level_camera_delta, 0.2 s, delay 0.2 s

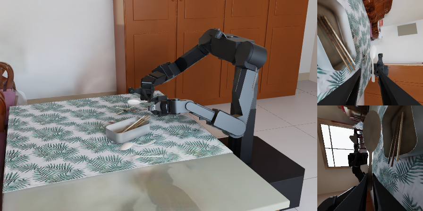R -52 634 1820, 15 22 -96, -16 97 20, 11. L -44 623 1709, -76 20 62, -5 -97 24, 40. Camera 782, 0 34 94, 100 0 0

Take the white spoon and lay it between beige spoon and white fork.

R503501486489502493489 L505505512513499503501
